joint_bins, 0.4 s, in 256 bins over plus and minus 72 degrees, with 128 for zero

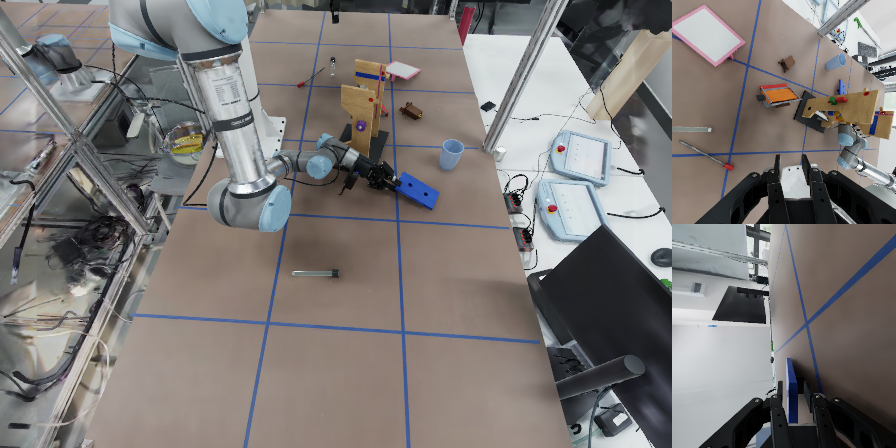R joints 21 -64 81 -77 33 190, 586 -286 53, 89 -35 -31, -29 10 -95, 36. L joints -52 -83 -137 -117 -133 -81, 330 325 345, 9 -45 -89, 17 -87 46, 35. Camera 414 -1141 1008, -3 58 -82, 100 6 0

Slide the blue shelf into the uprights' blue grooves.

129 129 126 131 129 127 103 128 128 128 128 128 128 103
